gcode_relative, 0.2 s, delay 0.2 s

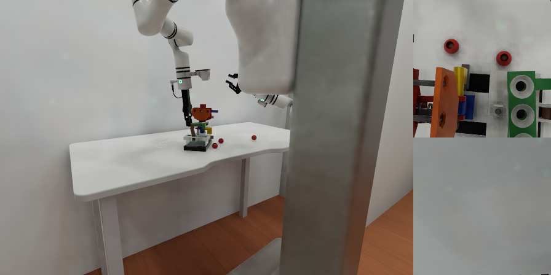R 307 -97 296, 65 65 38, 13 40 -91, 22. L 341 99 119, 1 -12 -99, -73 68 -8, 28. Camera -428 576 273, 78 -58 -24, -60 -80 0

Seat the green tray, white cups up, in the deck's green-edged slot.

T1 G91 G1 X0.0 Y0.0 Z0.0 A0.0 B0.0 C0.0 S23.4
T2 G91 G1 X1.3 Y1.5 Z-7.7 A1.1 B-0.1 C-0.9 S14.7
